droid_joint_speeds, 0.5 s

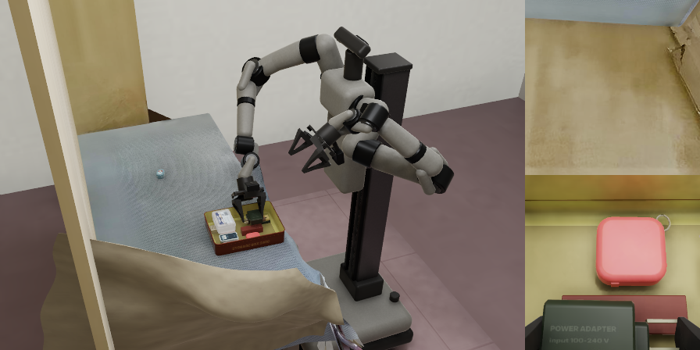R joints -63 27 -93 -93 48 11 -16, 367 99 52, 4 70 -71, 100 -6 0, 61. L joints 52 71 126 -141 5 -66 -67, 279 261 358, 79 0 -62, -3 100 -4, 89. Camera 829 1504 1233, -28 -78 -56, -94 33 0

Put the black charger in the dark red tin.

[0.01, -0.01, 0.00, 0.03, -0.01, 0.00, -0.01, 0.16, 0.00, 0.00, 0.00, 0.00, 0.00, 0.00, 0.00, 0.01]
